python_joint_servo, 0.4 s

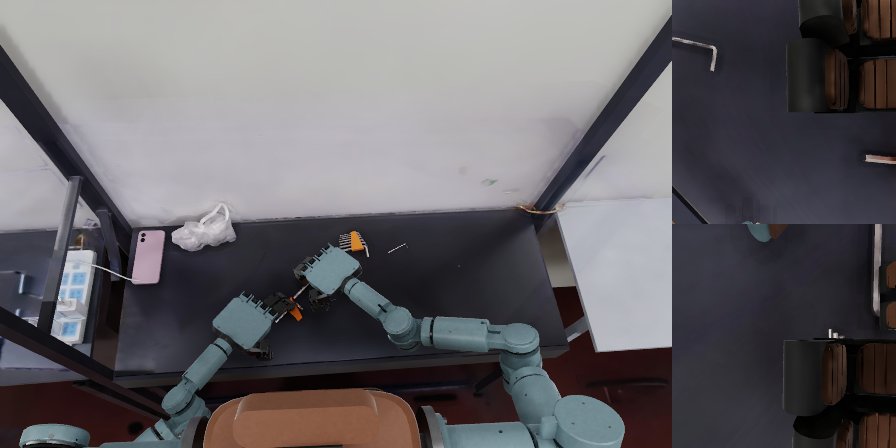R joints 143 -85 -10 71 -29 -33 -86, 413 -14 32, -25 -13 -96, -92 -27 28, 76, tips -75 -64 115, -94 -151 119, -70 -164 116, -14 -82 62, 6 -92 54. L joints -80 -72 -45 107 -140 15 -45, 316 116 22, -18 3 -98, 95 -25 -18, 118, tips -80 58 118, -106 189 104, -82 202 99, -12 82 61, 8 92 53. Camera -28 -20 1284, 45 -3 -89, -5 -100 1
right.servo_j([2.490, -1.490, -0.181, 1.239, -0.503, -0.571, -1.496])
right.gripper.move(0.076)
right.move_thumb(-0.075, -0.064, 0.115)
right.move_index(-0.094, -0.151, 0.119)
right.move_middle(-0.070, -0.164, 0.116)
right.move_ring(-0.014, -0.082, 0.062)
right.move_little(0.006, -0.092, 0.054)
left.servo_j([-1.393, -1.264, -0.783, 1.861, -2.435, 0.267, -0.777])
left.gripper.move(0.118)
left.move_thumb(-0.080, 0.058, 0.118)
left.move_index(-0.106, 0.189, 0.104)
left.move_middle(-0.082, 0.202, 0.099)
left.move_ring(-0.012, 0.082, 0.061)
left.move_little(0.008, 0.092, 0.053)

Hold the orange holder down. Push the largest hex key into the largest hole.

right.gripper.move(0.077)
right.move_index(-0.094, -0.152, 0.119)
right.move_middle(-0.071, -0.164, 0.115)
left.servo_j([-1.411, -1.267, -0.768, 1.853, -2.442, 0.285, -0.775])
left.gripper.move(0.117)
left.move_thumb(-0.079, 0.058, 0.118)
left.move_index(-0.106, 0.189, 0.105)
left.move_middle(-0.082, 0.202, 0.100)
